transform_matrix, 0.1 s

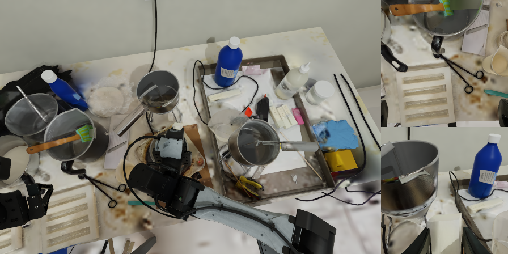R 388 -3 225, 93 -31 -20, -30 -95 5, 28. L 278 355 310, 46 -1 -89, -1 -100 1, 98. Camera 180 4 794, 35 -8 -93, -20 -98 1
right matrix: 0.209 -0.304 0.929 0.388 -0.012 -0.951 -0.309 -0.003 0.978 0.053 -0.203 0.225; gripper: 0.028
left matrix: 0.886 -0.007 0.465 0.278 0.000 -1.000 -0.014 0.355 0.465 0.012 -0.885 0.310; gripper: 0.098

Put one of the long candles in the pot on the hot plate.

right matrix: 0.214 -0.312 0.925 0.384 0.016 -0.946 -0.323 -0.004 0.977 0.084 -0.198 0.205; gripper: 0.000
left matrix: 0.886 -0.006 0.464 0.278 0.000 -1.000 -0.013 0.355 0.464 0.011 -0.886 0.310
